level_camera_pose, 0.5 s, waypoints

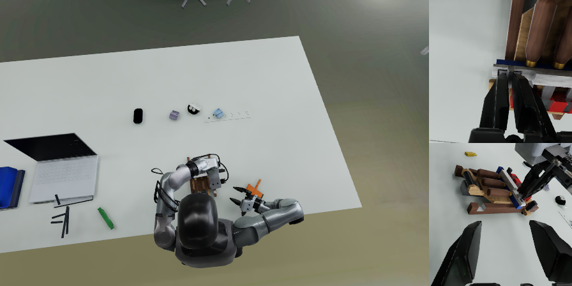R 88 1001 150, -86 25 43, 27 -49 83, 49. L -14 1018 251, 0 100 3, -97 1 -23, 5. Camera 1083, 0 93 38, 100 0 0
R522750287414525543527451583049 L497755313500600503403501477005

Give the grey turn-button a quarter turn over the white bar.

R522750287414525543527451583050 L497755313500600503401501484022
